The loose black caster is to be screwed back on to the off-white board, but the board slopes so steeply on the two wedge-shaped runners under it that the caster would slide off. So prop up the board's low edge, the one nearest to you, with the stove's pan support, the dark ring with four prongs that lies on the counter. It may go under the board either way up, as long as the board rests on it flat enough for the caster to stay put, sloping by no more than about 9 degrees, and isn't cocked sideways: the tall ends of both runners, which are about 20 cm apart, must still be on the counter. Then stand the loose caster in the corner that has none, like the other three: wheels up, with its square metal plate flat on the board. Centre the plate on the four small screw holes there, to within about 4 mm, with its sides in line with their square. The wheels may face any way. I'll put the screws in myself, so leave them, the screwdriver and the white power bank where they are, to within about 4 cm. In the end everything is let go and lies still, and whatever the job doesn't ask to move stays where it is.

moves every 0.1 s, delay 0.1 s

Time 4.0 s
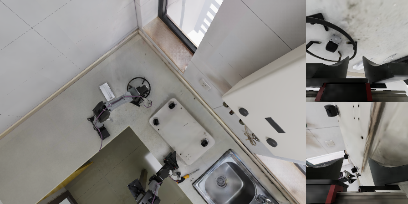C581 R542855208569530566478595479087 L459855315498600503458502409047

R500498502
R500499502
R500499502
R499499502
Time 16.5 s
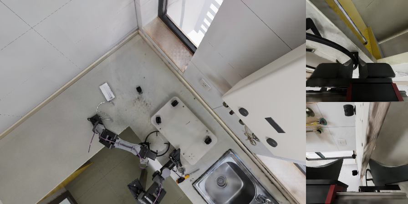C581 R551845216572505569497600496088 L485868228509600503400509497014

L502504500
L502504500
L502503500
L501502500
hold
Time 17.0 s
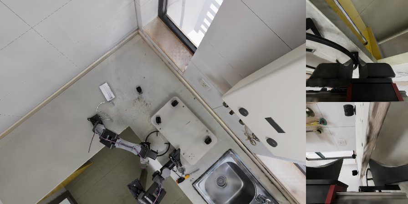C581 R551845216572505569497600496088 L486868228508600503400508497014

hold
hold
R501506501498500502500 L502500502
R501512501496500504500 L504500504
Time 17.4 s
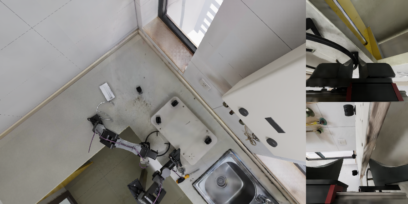C581 R551845216572505569497600496088 L486868228508600502400508497014

R502518502495500506500 L503502503
R502519502494501506500 L502503502
R502512502496501504500 L500503501
R503509501497501503500 L500502500501501500529
